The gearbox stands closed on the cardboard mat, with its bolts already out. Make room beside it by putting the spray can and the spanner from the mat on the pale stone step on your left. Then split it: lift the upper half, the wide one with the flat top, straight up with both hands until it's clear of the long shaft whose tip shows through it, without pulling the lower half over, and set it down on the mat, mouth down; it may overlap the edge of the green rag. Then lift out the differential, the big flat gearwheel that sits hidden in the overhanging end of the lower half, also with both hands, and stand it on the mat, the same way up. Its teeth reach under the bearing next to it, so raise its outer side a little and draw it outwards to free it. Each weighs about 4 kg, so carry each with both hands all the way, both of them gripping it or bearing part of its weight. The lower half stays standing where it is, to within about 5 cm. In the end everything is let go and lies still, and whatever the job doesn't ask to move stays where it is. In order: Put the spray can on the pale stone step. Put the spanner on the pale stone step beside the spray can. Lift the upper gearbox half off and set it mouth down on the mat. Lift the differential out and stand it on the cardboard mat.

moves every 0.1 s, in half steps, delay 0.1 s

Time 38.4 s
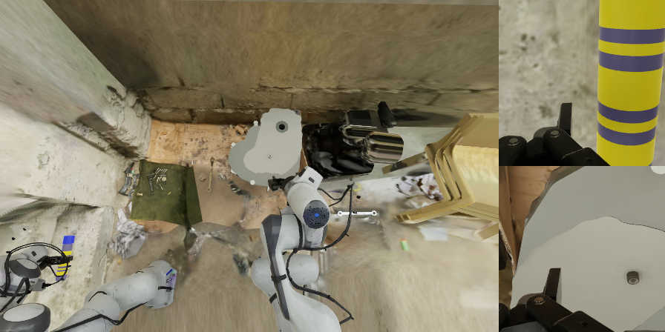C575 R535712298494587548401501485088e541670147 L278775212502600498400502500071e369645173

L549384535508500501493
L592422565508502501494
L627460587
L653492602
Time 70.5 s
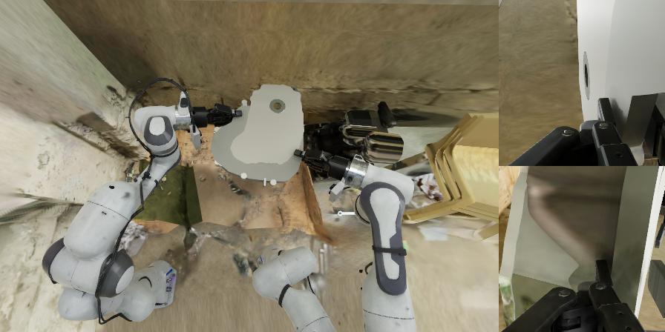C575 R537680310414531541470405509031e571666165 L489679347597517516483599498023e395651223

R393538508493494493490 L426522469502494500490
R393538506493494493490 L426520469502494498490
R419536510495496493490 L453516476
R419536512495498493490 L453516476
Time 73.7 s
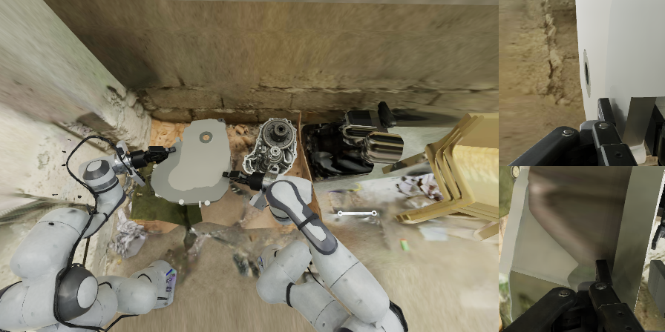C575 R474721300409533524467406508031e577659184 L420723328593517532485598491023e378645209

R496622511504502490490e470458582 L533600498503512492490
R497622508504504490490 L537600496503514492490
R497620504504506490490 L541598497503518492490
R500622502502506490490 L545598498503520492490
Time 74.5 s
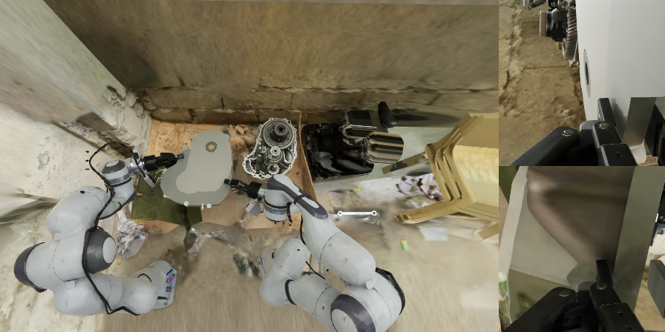C575 R472749298411532533469405510031e573653203 L421752330595517525484598491023e380655231

R509604497504504489490 L549578486504520490490
R509602495506504489490 L549576484504520490490
R511602496506504489490 L548574480504520490490
R511598496506502489490 L547570478504518490490
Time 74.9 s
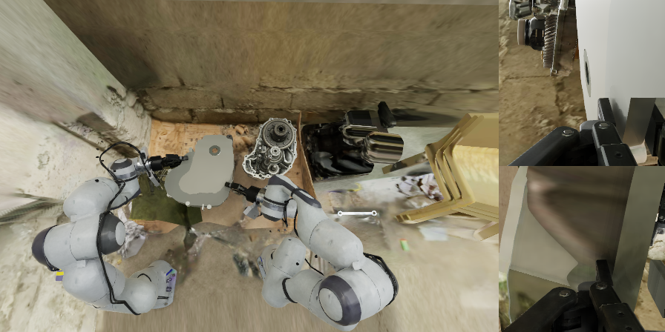C575 R472761297413533537470406513030e565649213 L422764332596517520484598492023e381662241

R515596496506500489490 L545566473504516490490
R517586497506498489490 L544558469504514490490
R519578497508498487490 L542548469504514490490
R518568499508498487490 L542538469504512489490
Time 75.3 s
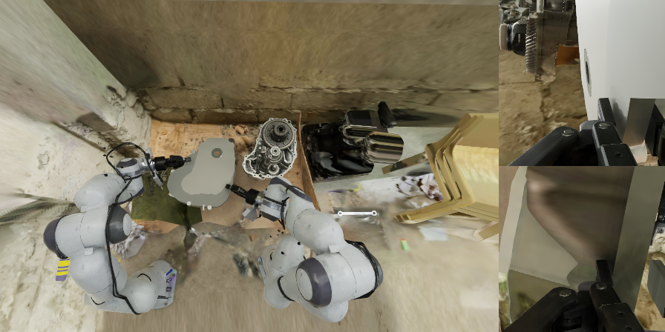C575 R471770297414532539471405515030e552646221 L423773333597518518483598492023e381668247

R522562502508496487490 L542532467504512489490
R524558502508496487490 L543530465502512488490
R528556501508496487490 L543530463502512488490
R530556501506498487490 L545532463502510490490
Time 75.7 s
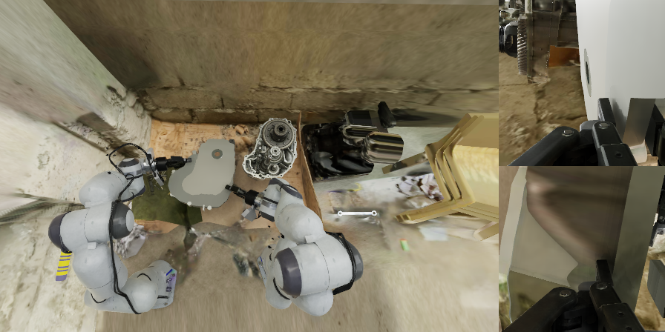C575 R470774297414532539471405514030e539644226 L422776333597517517484598494023e381671250

R534558502506500487490 L545538461500510490490
R538560505507500485490 L547542462498510489490
R540562505505502485490 L548546460495510491490
R544562502503502482490 L548550460495508493490
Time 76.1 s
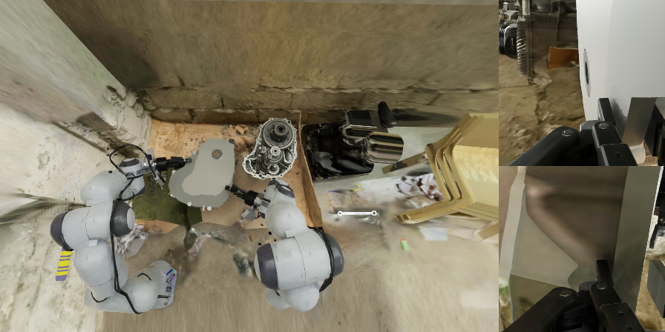C575 R470777296413531539472405513030e528645229 L422778333597516517485599496023e380672251

R549560498501502482490 L546552459495508495490
R553556499501502482490 L545552461495508495490
R555554497499502482490 L545552463494508497490
R560554496498504479490e460512517 L545556463494506499490
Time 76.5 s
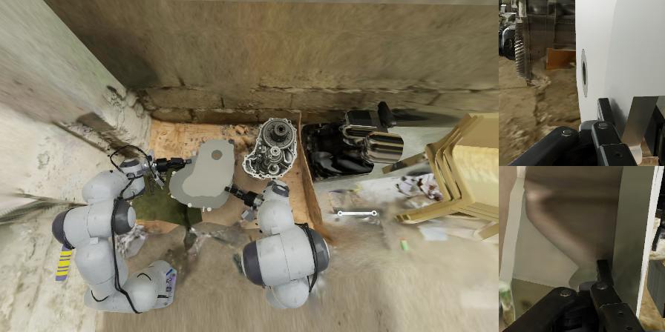C575 R469779295413532539471405512030e521646231 L421780333597515516485599496024e380674252

R562556495498504479490 L543560465494506499490
R562558495498504479490 L543560465494506501490
R562556495498504479490 L543560465494506501490
R562556495498504479490e465512516 L545560465494506501490
R562554495497504481490 L544558467494506501490
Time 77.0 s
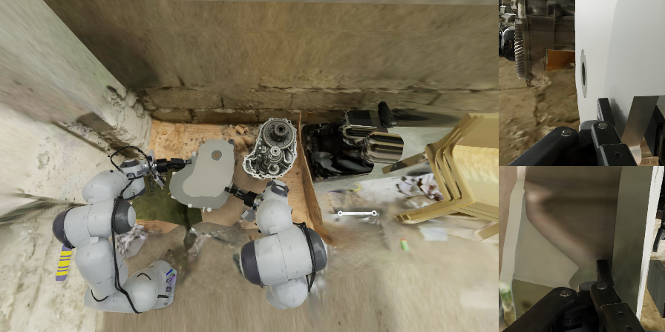C575 R469780295413532538470405512030e521646231 L421780332598515516486599496024e380674253

R564554495497506481490 L544556467494506501490
R563554497497506481490 L544556467494506501490
R563552497497506481490 L544556467492506501490
R563552497497506481490 L544556467492506501490
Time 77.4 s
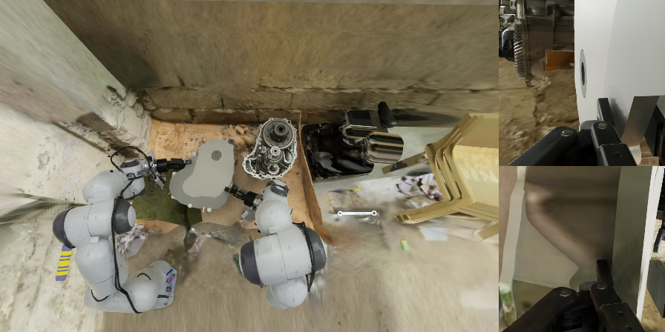C575 R469780295413532538470405512030e520646231 L421780332598515516486599496024e380675253

R563552497497506481490 L544554467492506501490
R563552497497506481490 L544554467492506501490
R563552497497506481490 L544554467492506501490
R576576481494504475490 L526578470491502507490
R590602463490504466490 L505600470490500510490
R600618452486504461537 L493614472489498514538
R609628444485504459537 L480622476489496518537
R614618443483502456537 L474614477490496525537
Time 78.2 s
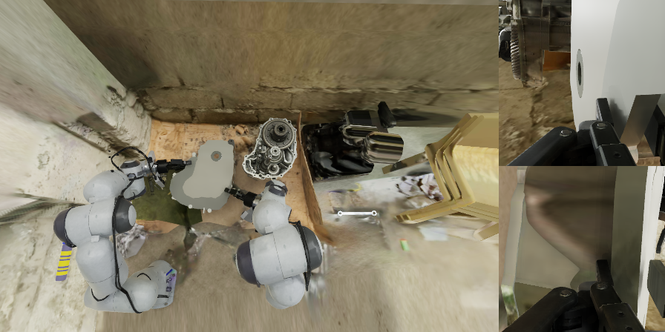C575 R469781295414534538469406512037e518647231 L420782332597516517485599496033e379675253

R621616436482498452529e477510514 L468610472487498526529
R637608424478494441516e550490492 L452600461486500536517
R645594412474488437500 L435592452484502548505
R638554416474486441500 L422580448484504558500
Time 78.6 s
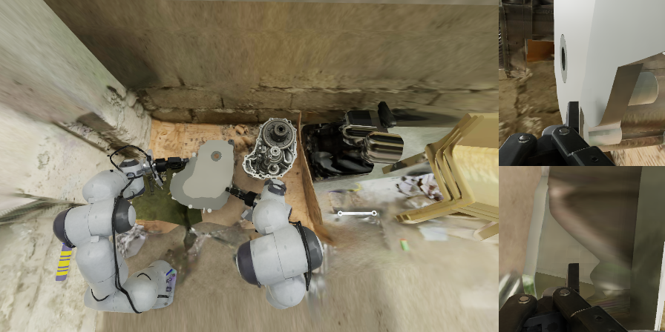C575 R473786294418546534456411515067e527646229 L415785335595526518475597494063e380673252

R625520424475484447500e771506421 L419568443483504562500
R603470447481484458500e765528388 L437524444484504558500
R581430478487484469500 L453486445485502550500
R567404498492484474500 L482452452487502542500
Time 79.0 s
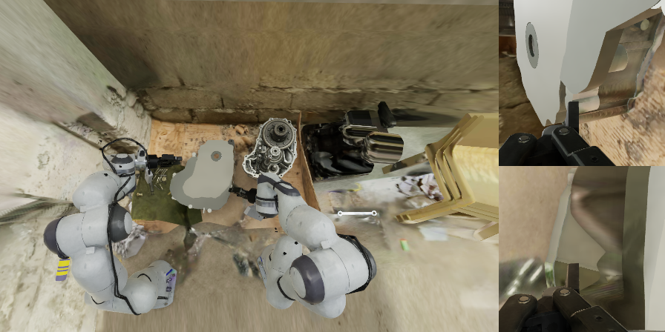C575 R477774294421558521445419519066e556647217 L406778336586548516453588491063e382664243

R561406500490484474500e526512348 L503434460489500539500
R558416496487480469500e472496371 L542450467506508536526
R551426499483478469500 L573472474521516532526
R559452510480480466500 L613508479533524530525
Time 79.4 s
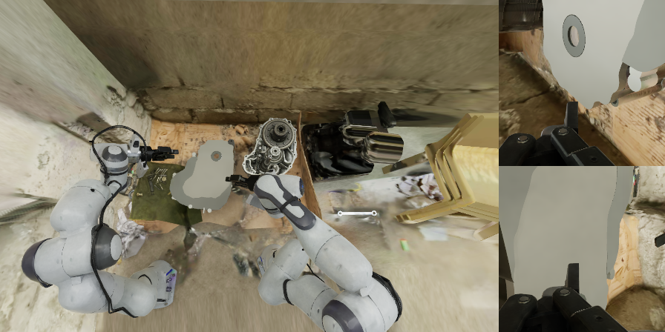C575 R476738300418556514446417512066e569652196 L411754338580557518442582496076e384653228

R563478525478480466500 L638536487539528531512
R581516547471496458522 L655552494545532532500
R598546566464512451522 L660556503549532531500
R626590591457528444521 L659554507552532529500
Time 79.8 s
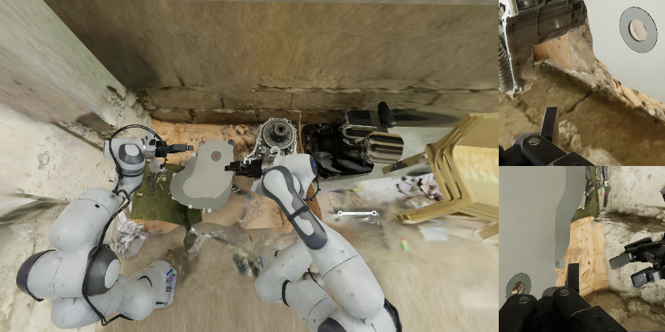C575 R481712306419558509442419511079e565651188 L437744340577560523436573523088e388649220

R645622610452538437509 L656550515552532529500
R661648627447544434500 L653546520552532529500
R669660637445548432500 L654546527552530527500
R672664644443548431500 L657552533554530528500
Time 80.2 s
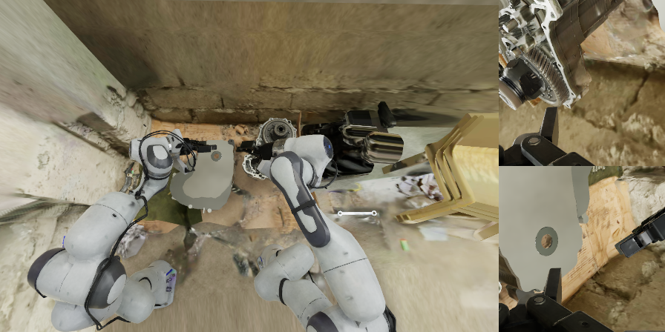C575 R497704322431571515436431534088e558648193 L464734342576558529437557552088e394649218

R676664644443548431500 L658562538554530530500
R680662645443548433500 L663572545553530532500
R686662646441550433500 L666576549553528532500
R688662642441552433500 L667580553553528532500
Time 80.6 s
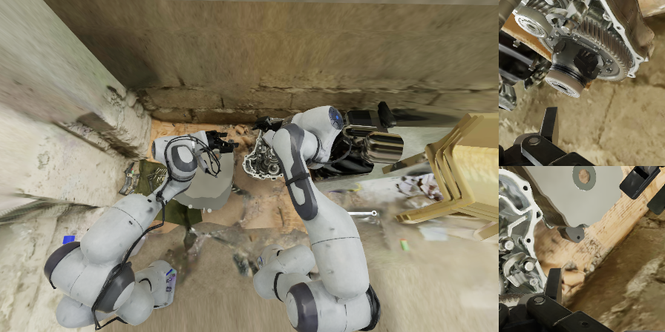C575 R513702341448584517438449560088e546644209 L490724345577554535443534575088e402652220

R691664641441552433500 L667584555555528532500
R676680622442546437500 L658600560547522531500
R664698606442540439500 L651614563540518527500
R636720570446530446500 L629640565524512524500
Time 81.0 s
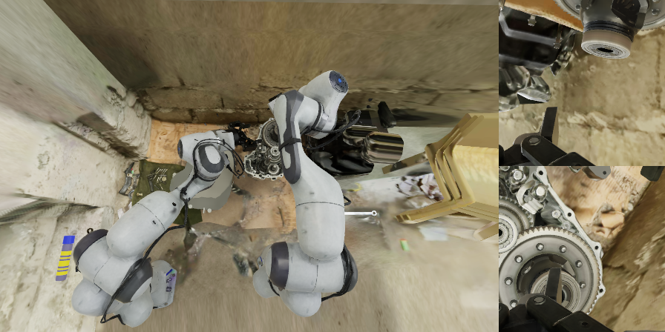C575 R526702359465593513447469579088e535645229 L514716349578548539451511586088e412658226

R614734542450524451500 L608658566514508523500
R600728517457518458500 L575666558508504522500
R600714499460514463500 L552664550505500519500
R601690489465510466500 L531654534503500519500
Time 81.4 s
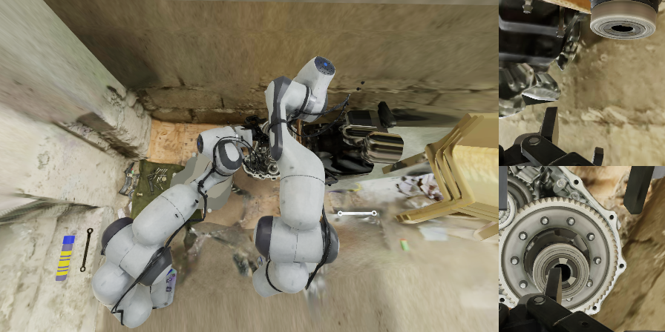C575 R528712366474596507452481586088e529649241 L527719356579547539453505588088e420667233

R602672485467508468500 L519644520501500518500
R602664483469506468500 L512638510501500520500
R600664483471506471500 L507636505501500520500
R600666483469506470500 L505638505501500520500
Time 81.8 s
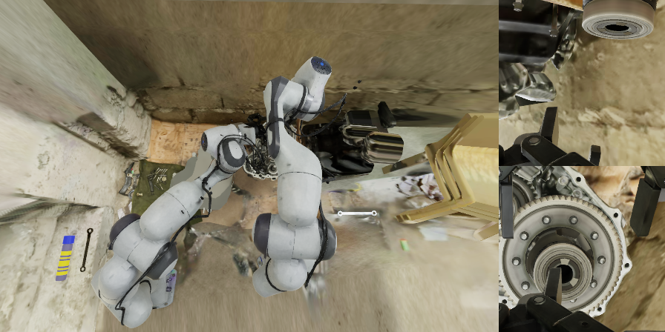C575 R528713366475597506453482586088e529650243 L529719358579546540453504588088e422671235

R601668481469506470500 L506642503499500520500
R586660484472504473500 L506636503499500520500
R557638488475500479500 L504618503499500516500
R529608495482498487500 L501588504498500512500
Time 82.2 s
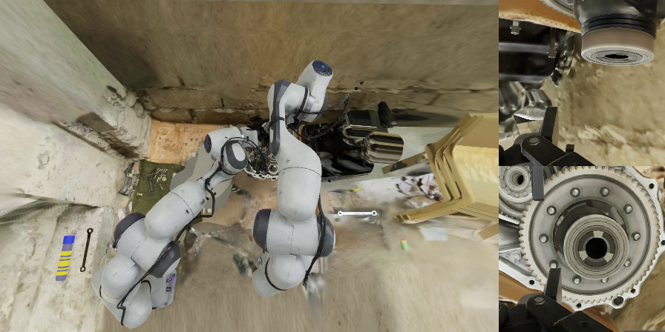C575 R539724364484599498455494589088e528652247 L530730358576551540453501588088e424673236

R510576502490496490500 L497556506499502506500
R502548502495496495500 L495526505
R498524500 L495506503
R496504497 L496496497
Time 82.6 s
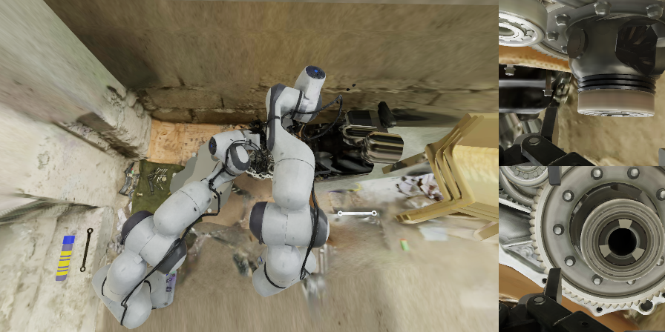C575 R541734364488599493454500589088e526654251 L530738359574553540453500588088e426677238

R494494497 L499494496
R494492497 L499496494
R494492497 L497498493
R496492497 L497498493
R496494497 L499498494
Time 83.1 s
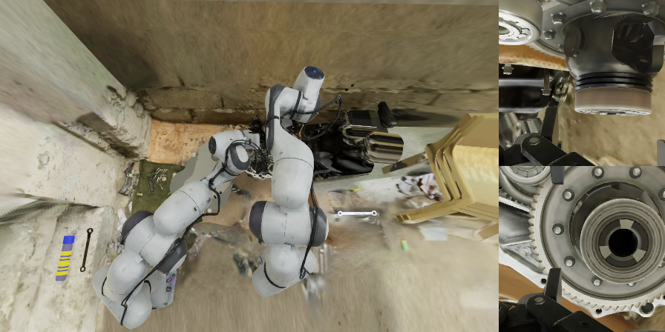C575 R541734365488599493453500588088e526655251 L530737359575553540453500588088e426677238

R497496495 L499498494
R499498496 L501498494
R499502496 L501496494
R499504496 L499498494
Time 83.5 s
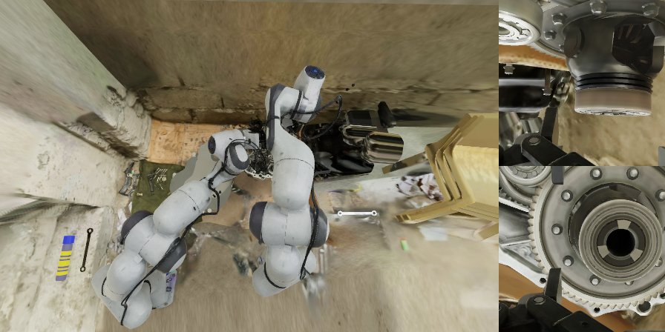C575 R541733365488599494453499588088e526654251 L530737359575553539453500588088e426677238

R499504496 L499498496
R498502498 L497502495
L496502497
L496504497
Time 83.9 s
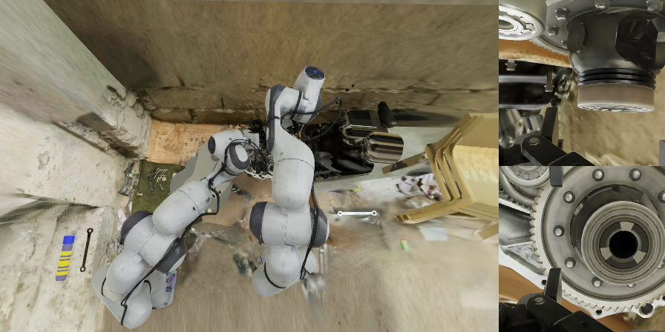C575 R541734364487599494453500588088e526654251 L530737358576552539454501589088e426677238

L496502497
hold
hold
hold
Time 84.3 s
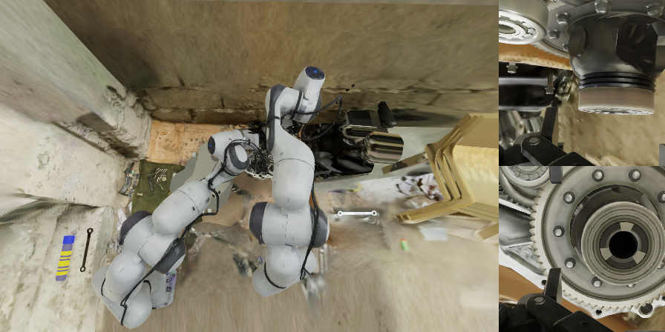C575 R541733364487599494453500588088e526654251 L530737358575553539454501589088e425676238

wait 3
R498516500 L511510508
R496530499 L522518514
R494548499 L535530520
R492560499 L547540531
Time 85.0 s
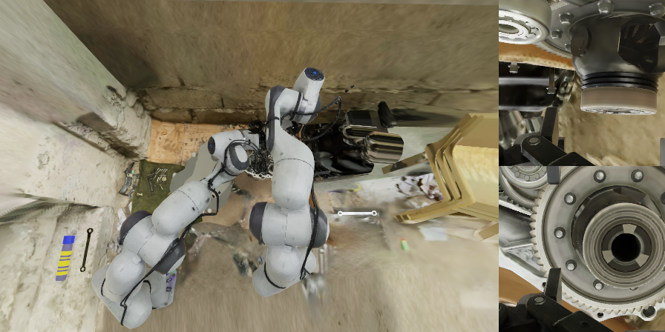C575 R541736364488599493454500589088e526654251 L530738357576553539454501589088e426677238

R492554499 L551540535
R492546501 L551538535
R495528505 L542528530
R496514510 L532516524
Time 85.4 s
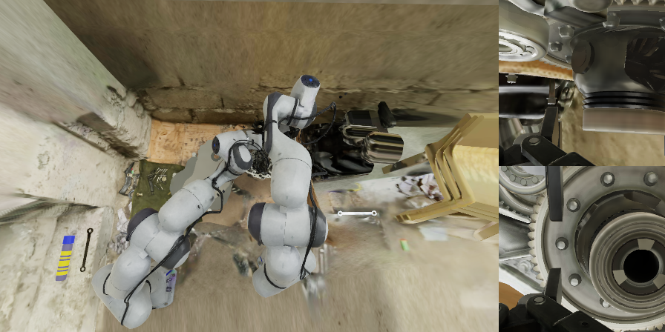C575 R540743362488599493454501589088e525654250 L534743360576553538454501589088e428682240

R496506511 L523508520
R496504511 L520504516
R496504511 L518504515
R496504511 L516508513
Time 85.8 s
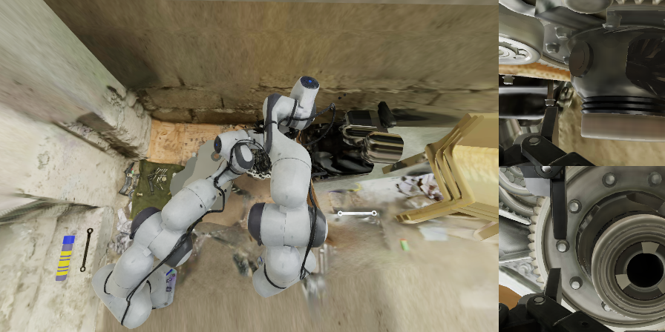C575 R540744362488599493454501589088e525654250 L536743361576552538454501589088e429685241

R496504510 L514508513
R499504508 L512504512
R501506506 L507498509
R501506506 L503494507
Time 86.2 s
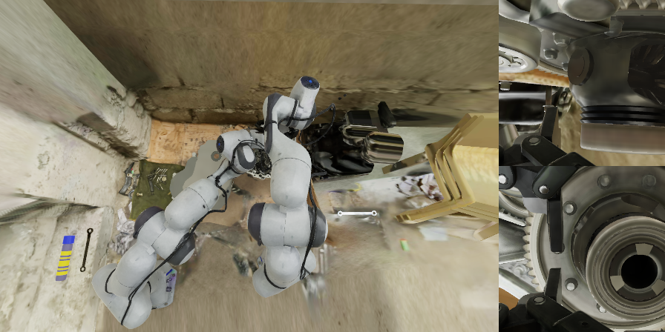C575 R539744363487599494453499589088e525654251 L537745362575553539454501589088e431687242

R503506505 L500492502
R503504505 L496494499
R503500505 L496498497
R503498505 L496500497
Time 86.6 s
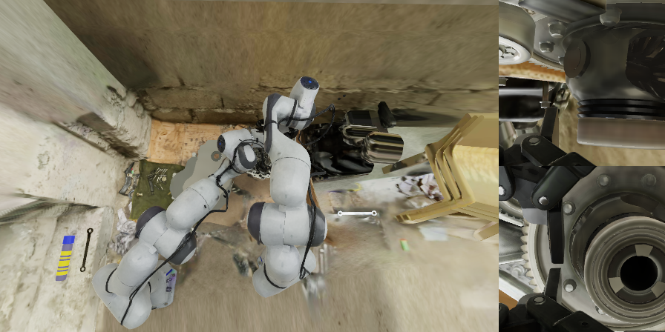C575 R539745363487599494453500589088e525654251 L538744363575552539453500588088e431688242

R501496504 L496500497
R502496502 L496500497
L496500497
L496500497
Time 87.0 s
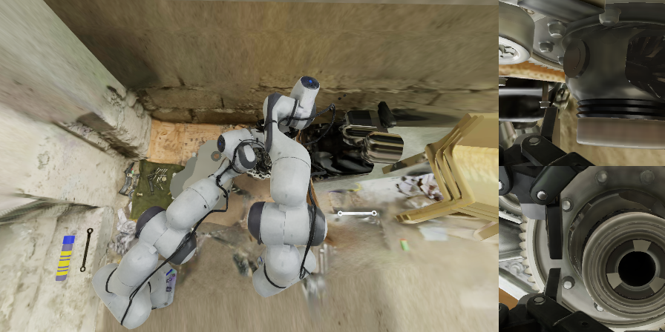C575 R540744364487599494454499589088e525655251 L538744363575552540453500588088e431688242

L496500497
L497500495
L497500495
L496500497
L496500497
L496500497
L496498497
L496498497
R500500500498500500460 L498498498500500500460
R500500500498500500460 L498498498500500500460
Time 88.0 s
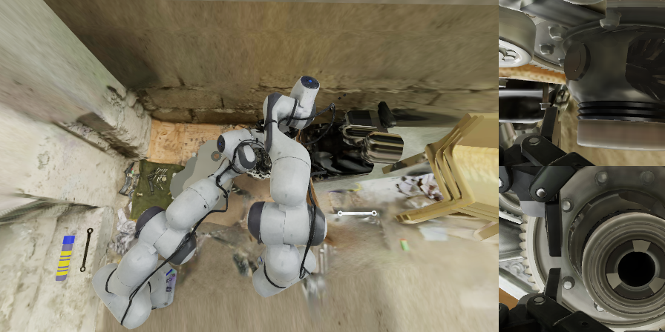C575 R539744363487599494453500589088e525655251 L537744362575553539453501588087e431687242

R500500500500500498460 L500500500500500500460
R500500500500500498460 L500500500500500500460
R502502500500500498460 L500500500500500500460
R502502500500500498460 L500500500500500500460
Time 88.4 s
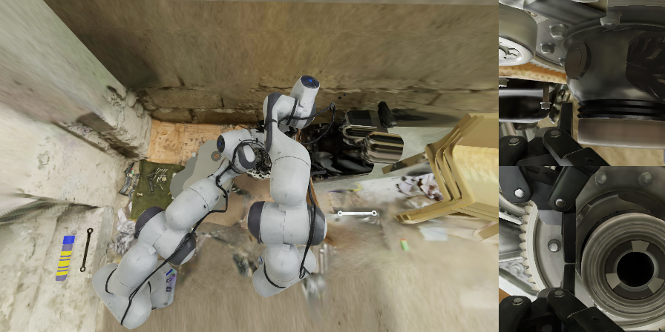C575 R539744363487599493453500588071e525655252 L537744362575553539453501588070e431687242

L500500500500500500460
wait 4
R499484504502500500490 L503472505503498496490
R499466508506500501490 L509444508505498493490
R499466508 L509444508505498493490
R499466508 L509444508505498493490
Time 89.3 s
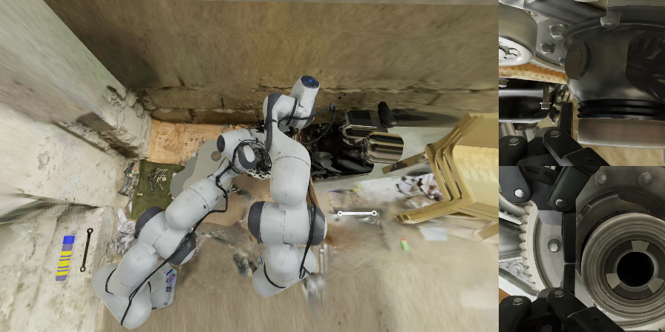C575 R539744363487599493453500588071e525655252 L537744362575553539453501588071e431687242

R499466508 L509444508505498493490
R499466508 L509444508505498493490
R499466508 L509444508505498493490
R499466508 L509444508505498493490
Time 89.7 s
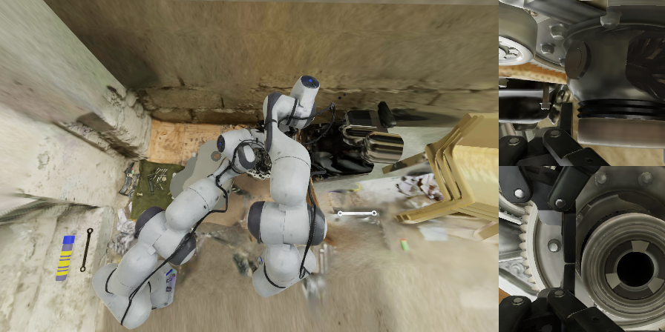C575 R539744363487599493453500588071e525655252 L537744362575553539453501588070e431687242

R499484504502500500490 L503474505503498496490
R500502500500500498490 L500502500500500500490
hold
hold
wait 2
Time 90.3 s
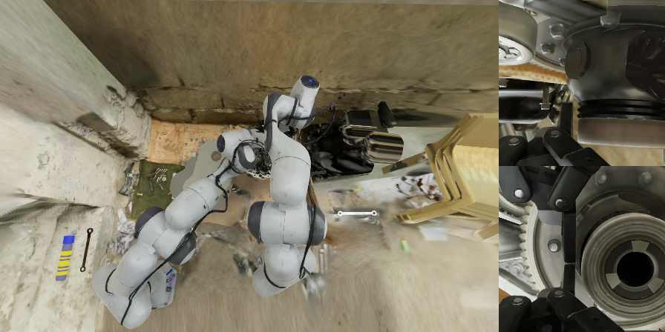C575 R539744363487599493453500588071e525655252 L537744362575553539453501588071e431687242

R498484498502500500490 L504488503502500498490
R496462497 L505472505503498496490
R494438497508500503490 L509454508509498495490
R491416494513500506490 L513438508513498494490
R491410494521500510490 L513434506521498496490
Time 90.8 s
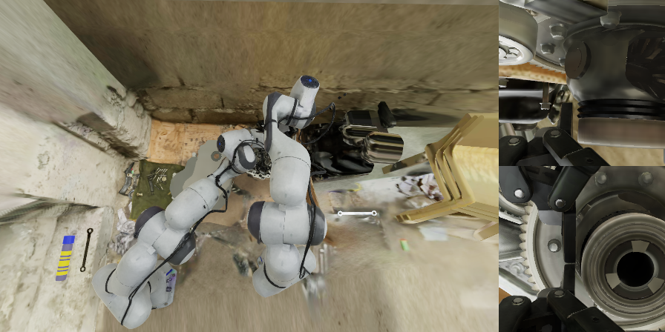C575 R539744363487599493453500588071e525655251 L537744362575553540453500588070e431687242

R491408492527500511490 L514430502525500496490
R490404490530500513490 L514432498529500497490
R490396490534500514490e548446399 L515424496535502500490e498478486
R490388488540500517490e555442384 L515418495538502501490
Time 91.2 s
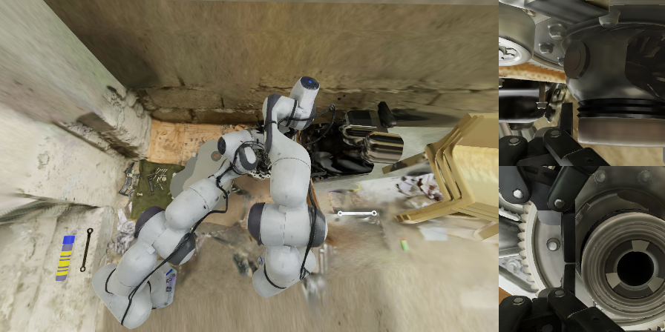C575 R540744364488599498453496588071e526653248 L538743363574551545451494587070e431687242

R486386485540500517490 L514418490535504500490
R484388489538500517490 L512418492531504499490
R481390493536498516490 L509420495529502499490
R480394499534498516490 L508420501525502498490
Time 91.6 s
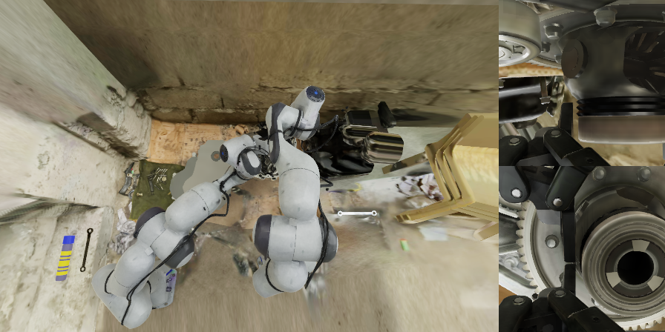C575 R541741362484598510454484587071e530649240 L539740360572548550453482586070e431685241

R479396502530498513490 L510422504523502496490
R482400509526498513490 L510426512517502495490
R483402515522496512490 L511428518513502494490
R484402524518496511490 L512426526511500494490
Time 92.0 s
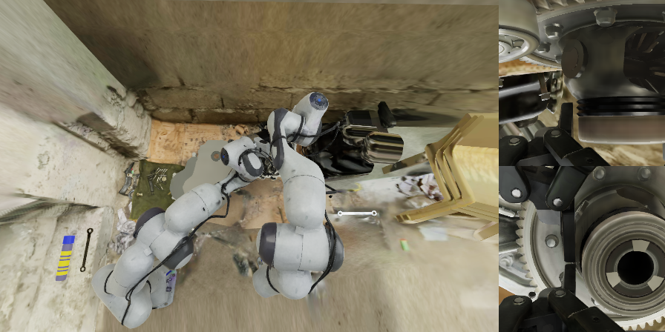C575 R541739362483597515454478586070e531647237 L539739360572547552453477586070e431685240

R487400530516496511490 L513424533509500493490
R488398534514496511490 L514424539510500492490
R489400539514496511490 L515424543508500491490
R491400541514496511490 L516424545510500492490
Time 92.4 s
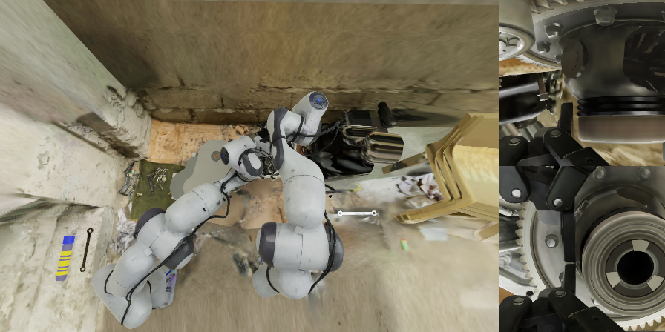C575 R540739363483597515454479586070e531647237 L538738361572547551453477586070e431685240

R495400542512498510490 L518424548508500491490
R497400540512498510490 L522426547508500491490
R498404536510498510490 L523430543508500491490
R499410530510498512490 L522436534510500492490
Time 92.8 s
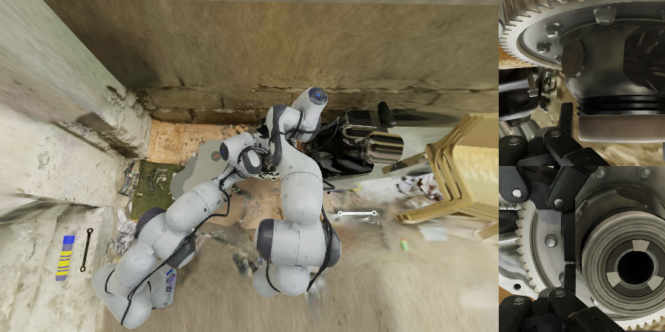C575 R540737366484598516454479586070e530648239 L538736364572548551453478586070e432687241

R496412524512498512490 L521438530510500492490
R497414520512498512490 L520440526510500492490
R495414517512498512490 L520440524512500492490
R495412517512498512490 L518438523512500492490
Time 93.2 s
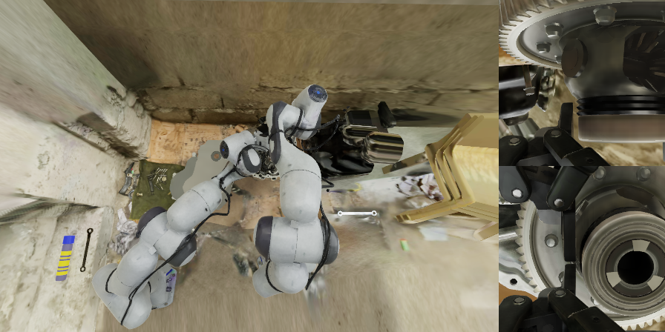C575 R541737367485598515454480586070e530649241 L539736365572547551454479586070e432688241

R493412517512498512490 L518438523512500492490
R491420515512498512490 L515442521509500493490
R488430510510498512490 L514450515507498493490
R485444504508498512490 L510460510505498495490
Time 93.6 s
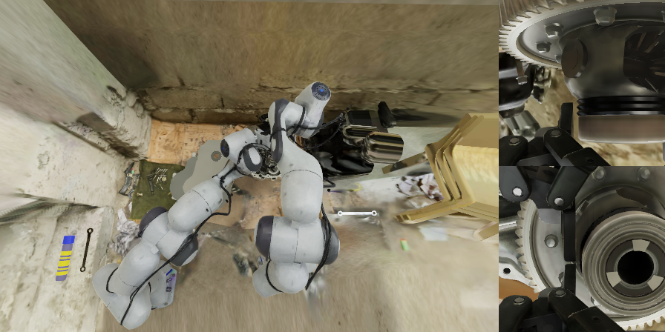C575 R542732369483597518454476585070e530649241 L540732368573545552454476585070e433690242

R484456497507498509490 L508472503
R481464495504498511490 L506480501
R479468492504498511490 L504482499
R479468492504498511490 L502482498
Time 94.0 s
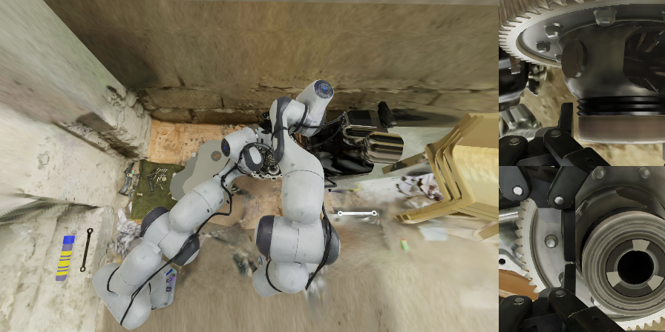C575 R543731370483597518453476585070e530649241 L541730368573544553453475585070e434691242

R477470494505498509490 L502482500
R477472494505500509490 L500484500
R477474492503500509490 L500486498
R477478492503500509490 L500488498
